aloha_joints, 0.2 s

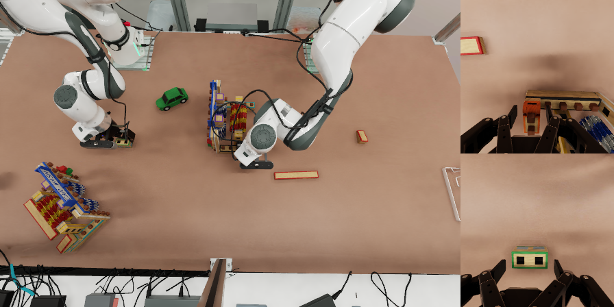R joints 5 18 3 -139 -2 157 10, 481 -458 40, 0 1 -100, -3 -100 -1, 87. L joints -23 46 -15 -84 3 116 -38, 514 119 59, -25 2 -97, -1 -100 -2, 58. Camera 839 24 935, -32 0 -95, -1 100 0
[-0.402, 0.811, -0.270, -1.469, 0.058, 2.019, -0.666, 0.66, 0.082, 0.312, 0.049, -2.431, -0.030, 2.747, 0.171, 0.99]

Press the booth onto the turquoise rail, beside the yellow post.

[-0.402, 0.811, -0.270, -1.469, 0.058, 2.019, -0.666, 0.67, 0.088, 0.367, 0.042, -2.390, -0.038, 2.754, 0.179, 1.00]
